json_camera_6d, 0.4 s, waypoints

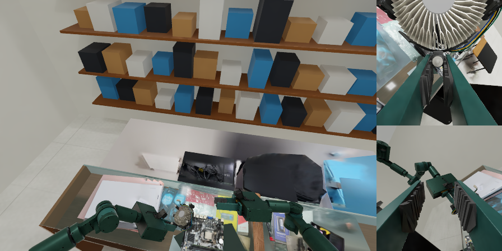R 115 291 670, -100 -8 -6, -5 -4 100, 35. L -69 418 741, 69 49 53, 50 21 -84, 12. Base. Camera 948, 0 -73 -69
{"right": {"position": [0.115, 0.291, 0.670], "rotation": [0.081, -0.996, -0.031, -0.055, -0.036, 0.998], "gripper": 0.035}, "left": {"position": [-0.069, 0.418, 0.741], "rotation": [0.527, -0.844, 0.100, 0.500, 0.212, -0.839], "gripper": 0.012}, "base": [0.000, 0.000, 0.000]}

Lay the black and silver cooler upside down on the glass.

{"right": {"position": [0.131, 0.292, 0.671], "rotation": [0.081, -0.996, -0.031, -0.055, -0.036, 0.998], "gripper": 0.035}, "left": {"position": [-0.083, 0.422, 0.759], "rotation": [0.591, -0.791, 0.155, 0.583, 0.287, -0.761], "gripper": 0.000}, "base": [0.000, 0.000, 0.000]}
